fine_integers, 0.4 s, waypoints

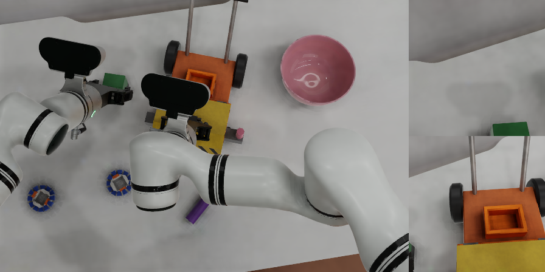R 406 -2 113, 44 -16 -88, -35 -94 0, 26. L 508 141 75, 46 -19 -87, -37 -93 0, 58. Camera 152 9 975, 25 -4 -97, -15 -99 0
40573,-213,11306,29188,-5342,7329,2604,50847,14070,7492,28925,-5553,7622,5792

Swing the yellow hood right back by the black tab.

41928,-851,12926,29337,-5368,6897,2062,45133,15944,8008,29048,-6807,6656,4815
